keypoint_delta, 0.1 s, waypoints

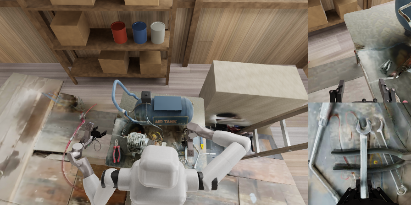R 249 1348 376, -1 99 -17, -100 0 7, 12. L -413 1208 468, 33 57 75, 91 1 -42, 70. Camera 1370, -1 86 51, 100 1 0

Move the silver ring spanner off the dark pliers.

R521460507481500498507501505
